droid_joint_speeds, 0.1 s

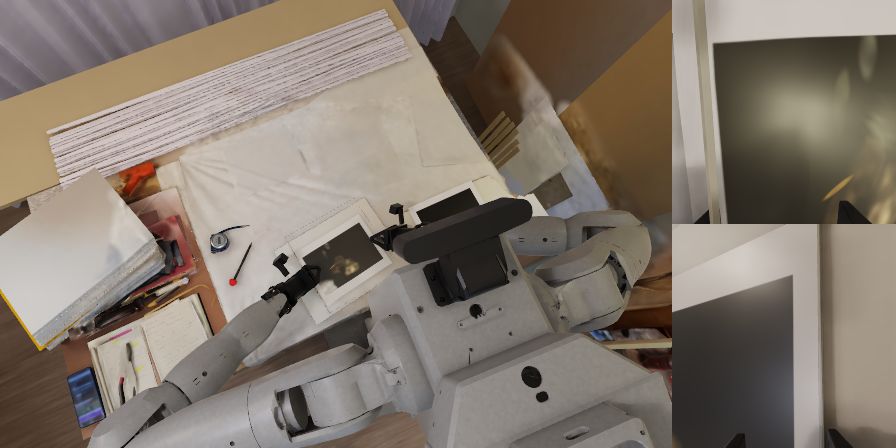R joints -8 -56 66 122 -94 -4 -21, 305 -31 30, 40 67 -62, 13 -72 -68, 29. L joints 4 80 -64 -125 114 5 -10, 269 195 33, 31 -61 -73, 13 -73 67, 43. Camera 94 198 1228, 24 -10 -97, -36 -93 1

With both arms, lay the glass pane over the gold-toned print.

[0.01, 0.02, 0.01, -0.02, 0.04, 0.03, 0.00, 0.56, -0.04, 0.18, -0.04, 0.02, -0.01, 0.00, 0.27, 0.50]
